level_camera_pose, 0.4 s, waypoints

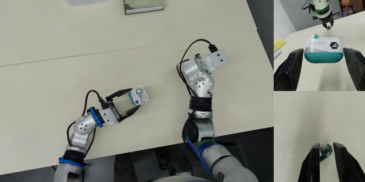R 255 693 258, 51 82 26, 43 1 -90, 16. L -9 634 141, 87 1 49, 45 37 -81, 53. Camera 747, 0 97 25, 100 0 0
R564673315551582526543501410016 L498658285587501549545537419053

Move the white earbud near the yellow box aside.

R564680313552583521539499408010 L498658285587501549545537419013
